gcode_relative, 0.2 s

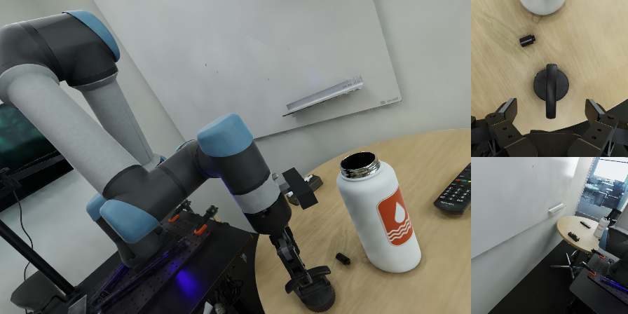R 491 142 105, 0 0 -100, 75 -66 0, 85. Camera 771 -50 455, -79 54 -31, 61 63 -48

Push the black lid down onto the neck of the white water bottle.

G91 G1 X0.0 Y0.1 Z-5.4 A0.0 B0.0 C0.0 S44.6
